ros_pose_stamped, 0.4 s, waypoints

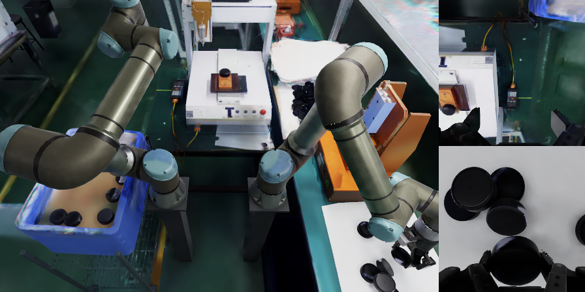R -267 -633 73, -13 -1 -99, 97 19 -13, 62. L 377 271 436, 47 1 -88, 0 100 2, 88. Camera -562 -6 998, 64 0 -76, 1 -100 1
right_pose: {position: {x: -0.2674, y: -0.6333, z: 0.0732}, orientation: {x: -0.636, y: -0.769, z: 0.045, w: 0.046}}
right_gripper: {position: 0.0622}
left_pose: {position: {x: 0.3767, y: 0.2707, z: 0.4358}, orientation: {x: 0.002, y: 0.970, z: 0.007, w: 0.245}}
left_gripper: {position: 0.0876}

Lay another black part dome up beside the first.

right_pose: {position: {x: -0.1774, y: -0.6470, z: 0.0647}, orientation: {x: -0.441, y: -0.890, z: 0.046, w: -0.101}}
right_gripper: {position: 0.0217}
